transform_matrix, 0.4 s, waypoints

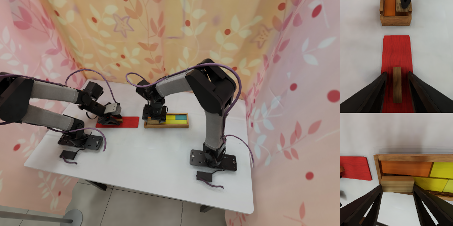R 156 -9 42, 1 18 -98, 15 -97 -18, 59. L 146 179 22, 9 -64 -77, -99 -15 1, 42. Camera -277 -162 707, 60 9 -80, 15 -99 0
right matrix: 0.989 0.145 0.008 0.156 0.141 -0.973 0.185 -0.009 0.034 -0.182 -0.983 0.042; gripper: 0.059
left matrix: 0.120 -0.989 0.091 0.146 -0.757 -0.150 -0.636 0.179 0.642 0.008 -0.767 0.022; gripper: 0.042

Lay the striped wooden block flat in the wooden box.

right matrix: 0.985 0.171 0.012 0.158 0.165 -0.969 0.185 -0.010 0.044 -0.181 -0.983 0.051; gripper: 0.071
left matrix: 0.123 -0.989 0.087 0.146 -0.757 -0.150 -0.635 0.179 0.641 0.012 -0.767 0.022; gripper: 0.002
